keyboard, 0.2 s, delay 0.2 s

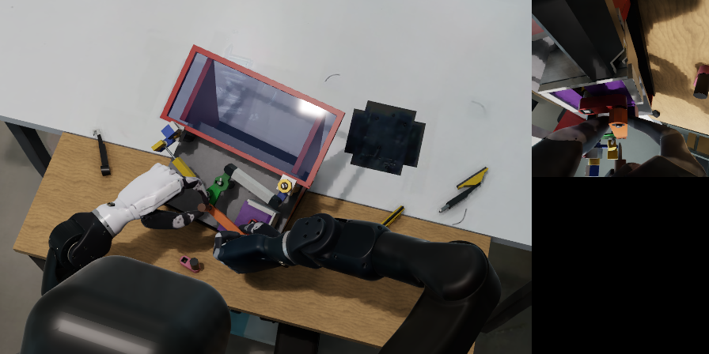R -49 1202 441, -34 58 74, -67 40 -62, 13, tips 1 93 167, 1 131 179, -12 97 120, -32 101 120, -51 103 119. L -103 1151 468, 76 64 -9, 44 -42 79, 12, tips -13 113 154, -13 153 160, 5 116 106, 20 117 104, 41 119 105. Camera 1315, 0 91 41, 100 0 0

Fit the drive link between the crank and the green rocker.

R> x13 L> d1 f2 w1 x12
